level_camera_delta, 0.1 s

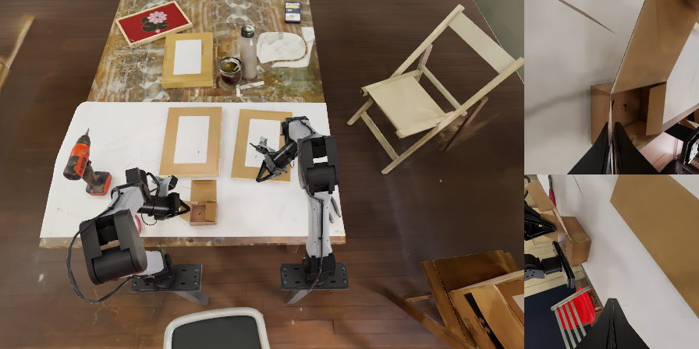R 6 934 480, -70 58 -42, 49 82 31, 0. L -240 946 370, 58 78 21, 80 -60 4, 5. Camera 1002, 1 88 47, 100 -2 0

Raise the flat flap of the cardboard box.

R500500500500500500500 L496473506508502498540
